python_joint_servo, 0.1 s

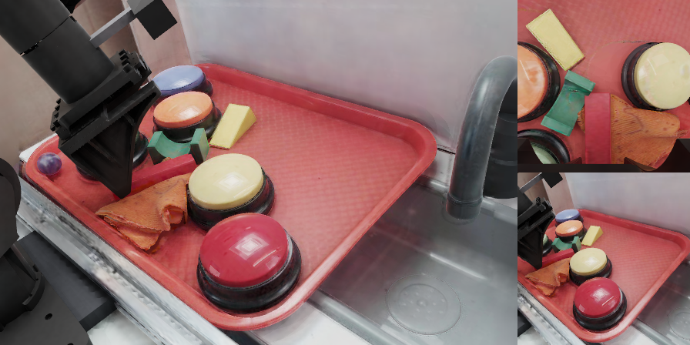R joints 27 65 33 -51 20 48, 144 43 35, 26 -25 -93, -39 -91 14, 47. Camera 28 -362 313, 46 64 -62, 72 -68 -16
arm.servo_j([0.480, 1.130, 0.571, -0.890, 0.354, 0.843])
arm.gripper.move(0.047)

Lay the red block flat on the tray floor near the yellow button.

arm.servo_j([0.467, 1.132, 0.557, -0.843, 0.333, 0.815])
arm.gripper.move(0.048)
